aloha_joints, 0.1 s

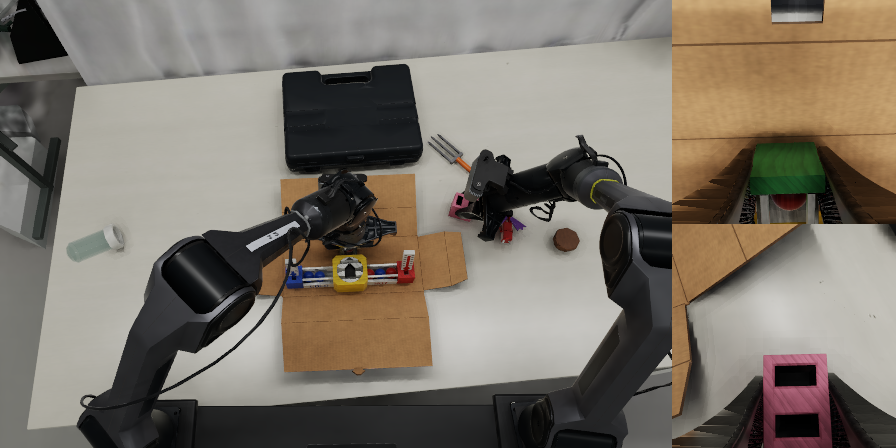R joints -11 119 -65 49 45 -116, 388 -232 36, 18 52 -83, 95 -33 0, 30. L joints -45 131 -93 3 54 -48, 324 -11 22, 7 0 -100, 3 -100 0, 32. Camera -2 1 868, 39 1 -92, -1 -100 -2
[-0.786, 2.282, -1.619, 0.059, 0.936, -0.838, 0.32, -0.200, 2.083, -1.134, 0.857, 0.794, -2.016, 0.30]

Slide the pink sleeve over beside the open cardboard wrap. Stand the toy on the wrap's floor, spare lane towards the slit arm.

[-0.790, 2.285, -1.622, 0.065, 0.940, -0.844, 0.48, -0.200, 2.083, -1.133, 0.857, 0.793, -2.016, 0.46]
